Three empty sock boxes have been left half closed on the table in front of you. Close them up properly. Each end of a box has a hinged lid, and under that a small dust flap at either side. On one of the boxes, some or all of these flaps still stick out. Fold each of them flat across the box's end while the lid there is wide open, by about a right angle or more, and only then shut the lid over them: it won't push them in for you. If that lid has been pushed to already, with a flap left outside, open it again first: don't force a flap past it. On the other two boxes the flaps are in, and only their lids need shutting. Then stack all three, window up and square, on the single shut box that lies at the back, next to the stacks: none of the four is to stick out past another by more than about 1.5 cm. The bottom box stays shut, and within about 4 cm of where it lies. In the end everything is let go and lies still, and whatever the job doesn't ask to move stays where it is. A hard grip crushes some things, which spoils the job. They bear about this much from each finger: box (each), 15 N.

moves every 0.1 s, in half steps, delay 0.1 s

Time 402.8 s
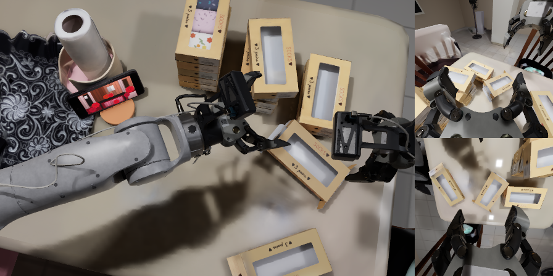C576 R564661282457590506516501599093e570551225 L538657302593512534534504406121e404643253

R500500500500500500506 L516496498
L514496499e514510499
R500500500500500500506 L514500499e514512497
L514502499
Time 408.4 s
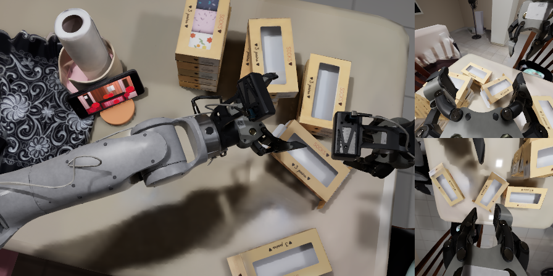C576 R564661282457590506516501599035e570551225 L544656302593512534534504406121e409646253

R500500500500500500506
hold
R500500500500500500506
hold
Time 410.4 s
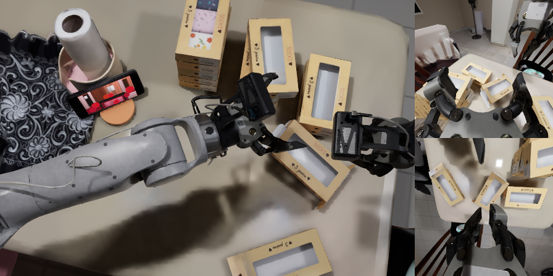C576 R564661282457590506516501599015e570551225 L544656302593512534534504406121e409646253

R500500500500500500506
hold
R500500500500500500506
hold
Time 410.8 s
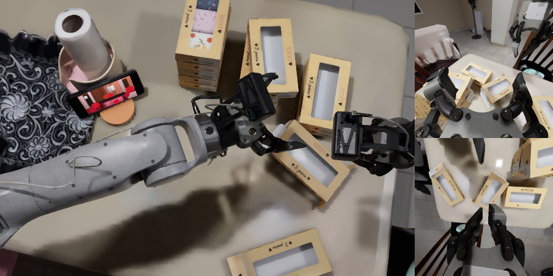C576 R564661282457590506516501599011e570551225 L544656302593512534534504406121e409646253

R500500500500500500506
hold
R500500500500500500506
hold
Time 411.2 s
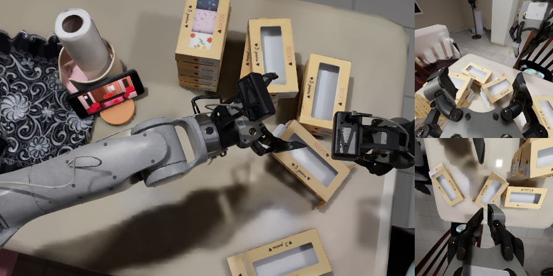C576 R564661282457590506516501599007e570551225 L544656302593512534534504406121e409646253

R500500500500500500506
hold
R500500500500500500506
hold
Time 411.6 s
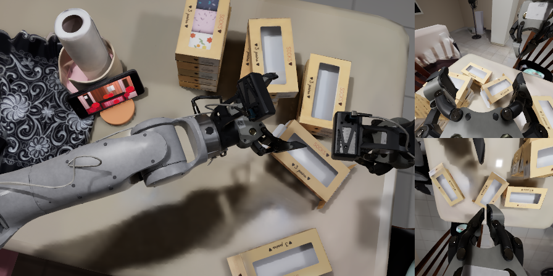C576 R564661282457590506516501599003e570551225 L544656302593512534534504406121e409646253

R500500500500500500506
hold
R500500500500500500506
hold
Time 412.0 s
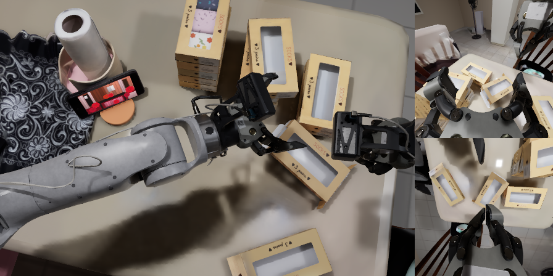C576 R564661282457590506516501599000e571551226 L544656302593512534534504406121e408645253

R508512497500500500526 L482502498500502504500
R514524497500500500526 L464504498499506506500
R516538496500506500540 L452506501499508508500
R514542499502512502526 L450504503501506510500
R508554499502524504533 L452504503501506510500
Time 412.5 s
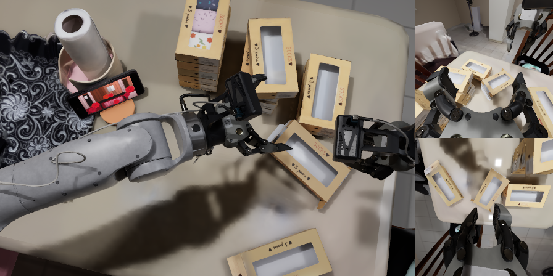C576 R566669283457589511523499597050e573554228 L535658301594519529528506404121e401641253

R502564498503532506521 L454502501501508508500
R499568494502534504530 L452504501501508508500
R499568494502536504520 L452504501501506508500
R499542492500520504511e519518508 L470502503500504504500e481494490
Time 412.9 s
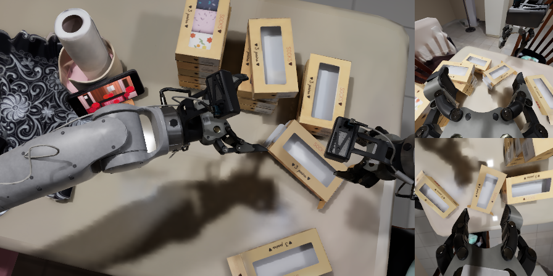C576 R567680284458588524544497590083e574558231 L527659301594523524523507403121e396638252

R499538492498516504520e525518506 L474500503500504504500e485496489
R498538504502522504519 L472504499499504506500
R496542496502520504512 L470504501499504506500
R495526494500510502500 L482502500
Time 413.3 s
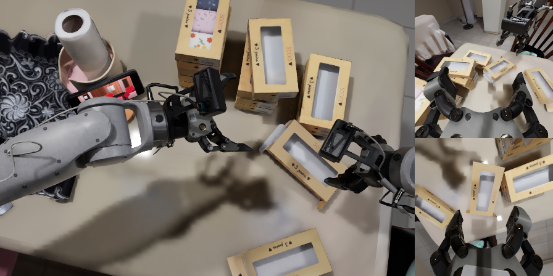C576 R567688284460586530556497583102e577562233 L521660301594527521520508402121e392635250

R495520494500510502518 L484500502
R498520500500512502518 L484500500500502502500
R498522496500510502511 L484500500
R498518498500508502500 L488500499500502502500
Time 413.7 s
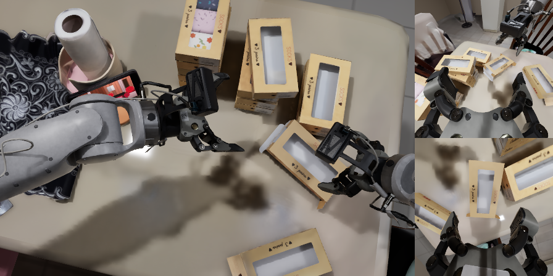C576 R567691284461586534561496579119e579564234 L519660301594528520519508402121e390634250

R496516498500508502500e516510500 L490500499
R498514498500508502500e516510498 L490500499500502502500
R498512498500508502500 L490500499
R498514498500506502500 L490498499500502502500
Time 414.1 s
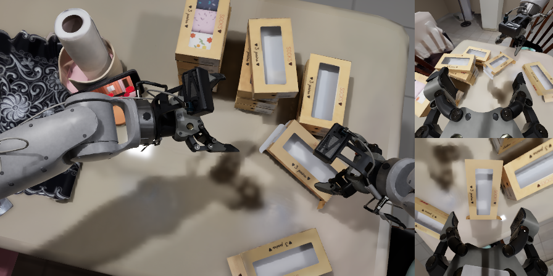C576 R567694284463585536566497575119e581567234 L517661301594529519517508402121e389633249

R496510498500504502500 L492498499
R498506498 L494498501
hold
hold
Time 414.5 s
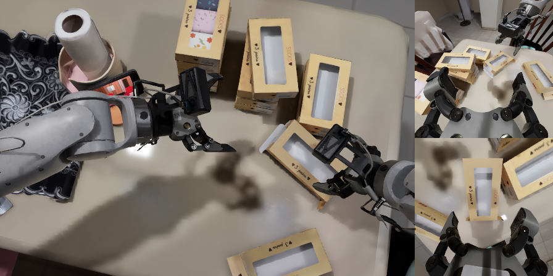C576 R566695284463585537567497575119e581568235 L516661301594530519517509402121e388633249

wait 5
R494518505
R489536509
R487544511
R487546511
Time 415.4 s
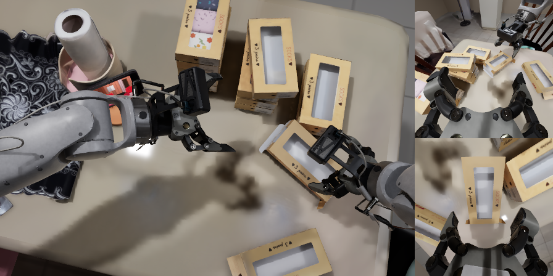C576 R565701285462585537567497574119e581572237 L516660301594530519517509402121e388632249

R487542511
R489538511
R491532511e509530507
R493526509e511526505
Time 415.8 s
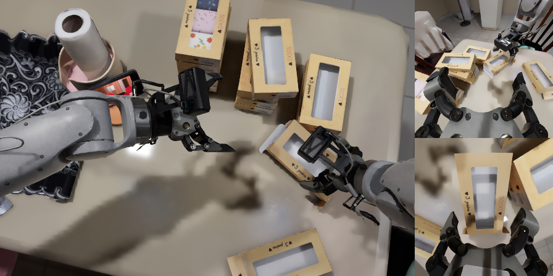C576 R562709287462585537567497574119e581579240 L516660301594530519517509402121e388632249

R493520507
R496512504
R498510504
R499510506
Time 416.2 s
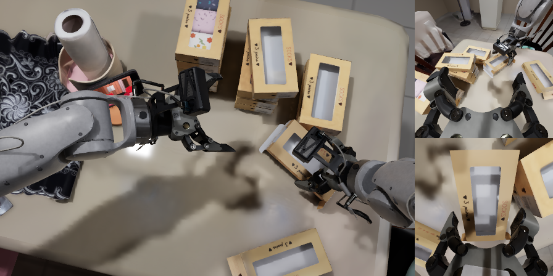C576 R561712288462585537567497574119e582583241 L516660301594530519517509402121e388632249

R499512506
R499512506
R499512506
R496510504
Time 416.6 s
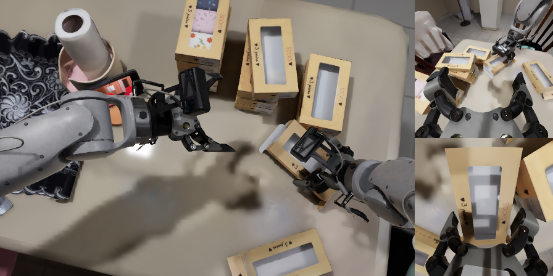C576 R560714289462585537567497574119e582585242 L516660301594530519517509402121e388632249

R498506504498500500495
R500502504498500500495
R502500504500500498492
R500500502500500498492
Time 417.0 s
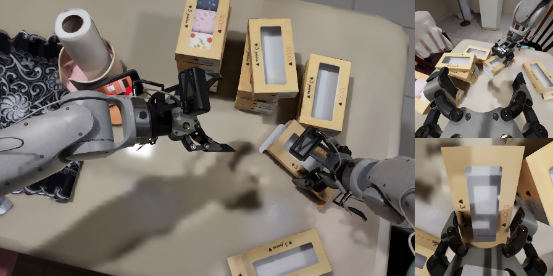C576 R560715289462585536567498574114e581586242 L516660301594530519517509402121e388632249

R500498502500498500492
R500500500500498500492
R502500502500500500495
R502500502500500500495
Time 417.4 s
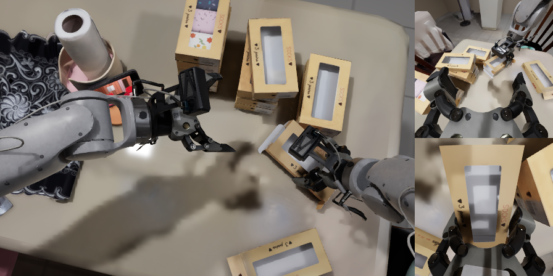C576 R560714289462585536567498575110e581586242 L516660301594530519517509402121e388632249

R500500500500500500506
hold
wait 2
R506500495500500498500
R511498491498500496500
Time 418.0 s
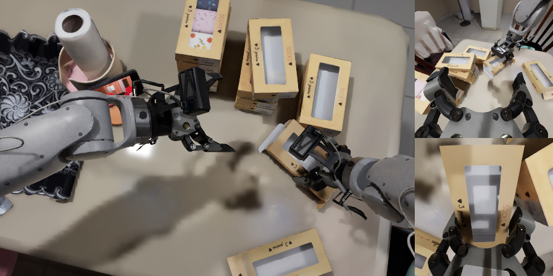C576 R560714289462585536567498574110e581585242 L516660301594530519517509402121e388632249

R515500486
R515500486496500496500
R514502484496500496500
R515502486498500496500
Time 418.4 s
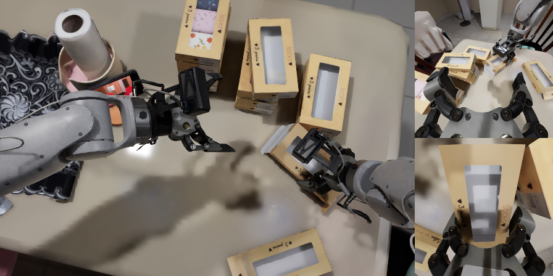C576 R563715287465587534567498574110e581584242 L516660301594530519517509402121e388632249

R515504486495500494500
R513504489495500494500
R505502493
R505502493498500498500
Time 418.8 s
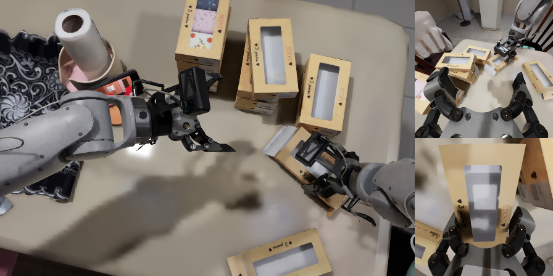C576 R566715285467589532567498574110e581584242 L516660301594530519517509402121e388632249

R507504493496500496500
R507502493
R506502495497500494500
R508504495495500492500
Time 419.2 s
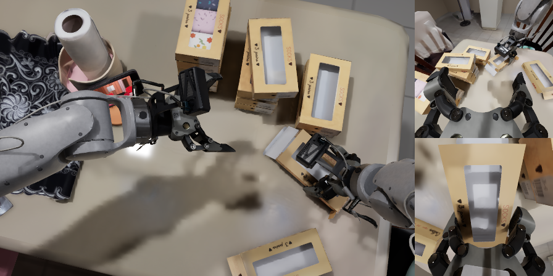C576 R567716283470590530567498574110e581584242 L516660301594530519517509402121e388632249

R504504496e502500500
Re508500497
hold
hold
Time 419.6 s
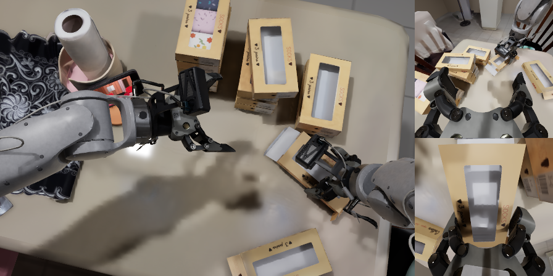C576 R567717282471592528567498575110e580582242 L516660301594530519517509402121e389633249

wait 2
R498470502 L506512501500504498500
R498440500 L513524505499508494500
R498446500 L511524505498506496500
R496446498 L511526505498504496500
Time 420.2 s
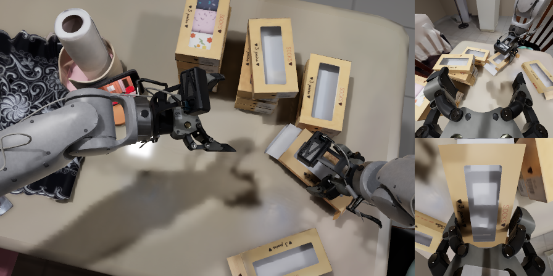C576 R567709283472591529566497575110e580576239 L517663301595528515513508401121e391634250

R491436493 L515530505499508494500
R494450499500498500500e511458473 L510526503498506498500
R487450495502484504500e519466470 L511526505498504498500
R475440490505474510500 L515528505499508494500
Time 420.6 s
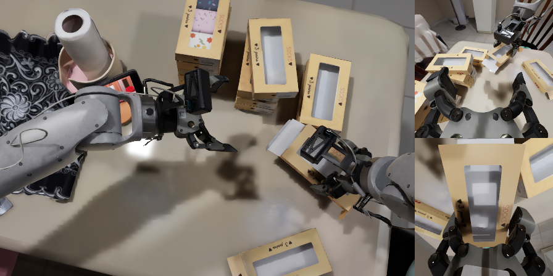C576 R565699281470591527562498578110e581568235 L519668302596524510509507401121e394637251

R484456498505484506500 L510524503500506496500
R485458493504482504500 L511524505500504496500
R474446485503472506500 L517528504499508494500
R483460494502484504500 L512524503498506496500
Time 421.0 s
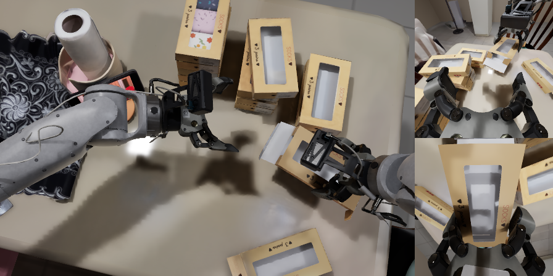C576 R561688280461589523548498588110e582562230 L521673302598520505504506400121e398639252

R485464495504486504500e512482477 L504508504
R479460488503480506500e515482474
R479456494503482506500
R488476499502490504500
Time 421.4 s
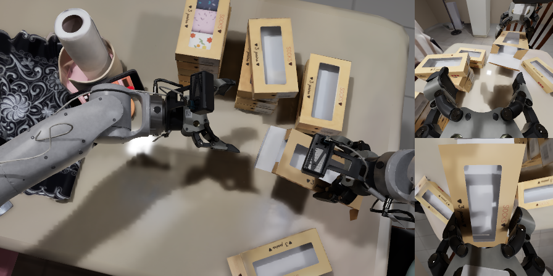C576 R558681278456588520537497593110e583558226 L522674303598520504503505400121e400640253

R490482497502492504500
R489480493500490504500
R487478495500490502500
R490482497502492502500
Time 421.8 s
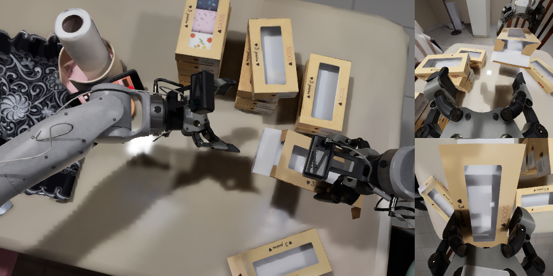C576 R556677278454587518531497595110e583556224 L522674303598520504503505400121e400640253

R492484497502494502500
R493488495500494502500
R491488495500494502500
R492488497500494502500
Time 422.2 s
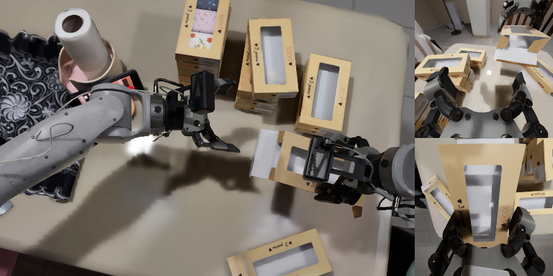C576 R555675277452586517527496596110e584555223 L522674303598520504503505400121e400640253

R494488497
R496492498e511500493
R498496498e512502495
R498500496
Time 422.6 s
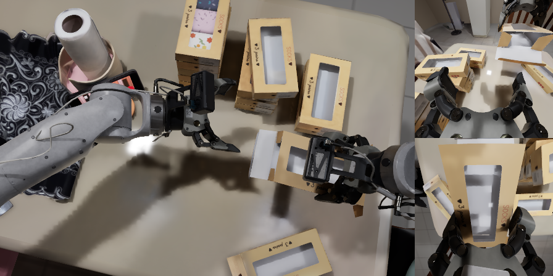C576 R554673277451586517525496597110e584555222 L522674303598520504503505400121e400640253

R498500496
R498500496
hold
hold
hold
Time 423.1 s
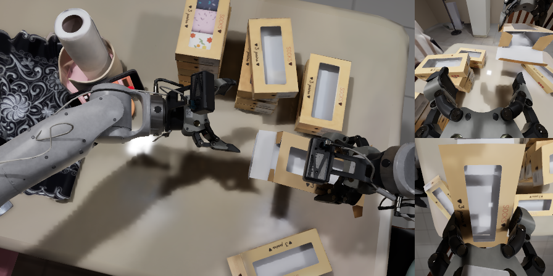C576 R554673277451586516525496597110e585555221 L522674303598520504503505400121e400641253

hold
L506502499502496500500
L510506497506494499500
L535512488
L559516484
L543498488
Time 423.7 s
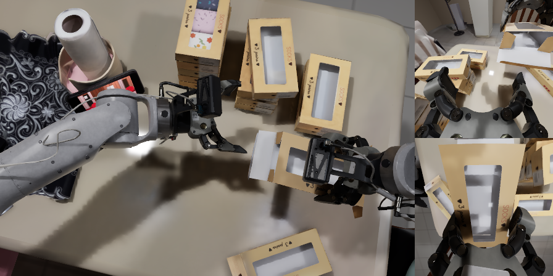C576 R554673277451586516525496597110e585555221 L530676301598519507505508400121e402642253

L514478497
L498466504
L494464505
L496468502
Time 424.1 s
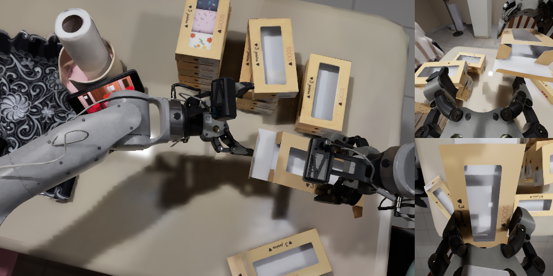C576 R554673277451586516525496597110e585555221 L531671300598519507505508400121e404642254

L498470504e496500496
L508474501e504504498
L516478496
L521486492
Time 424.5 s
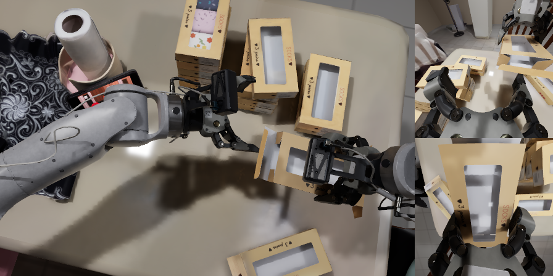C576 R554673277451586516525496597110e585555221 L532666301598520507506508400121e404642254

L520492496
L516496498
L514498499
L512498499
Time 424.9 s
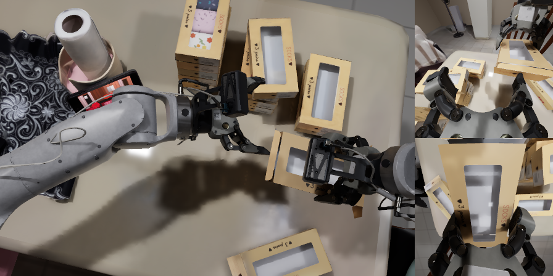C576 R554673277451586516525496597110e585555221 L535664300598519507505508400121e406643254

L508498499
L508500499
L510502499
L506502501
